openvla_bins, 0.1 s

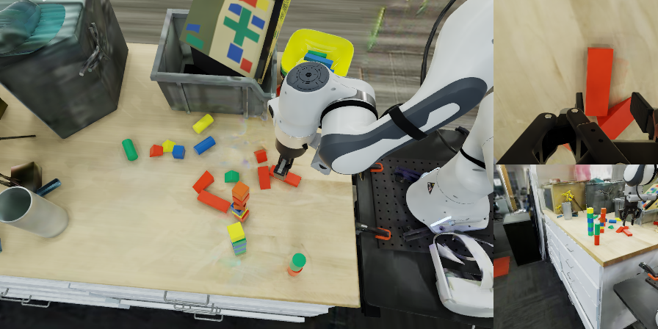R 105 7 847, 1 46 89, -44 80 -41, 51. Camera 824, 0 -46 -89

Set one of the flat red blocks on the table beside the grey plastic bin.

128 130 132 128 128 128 149
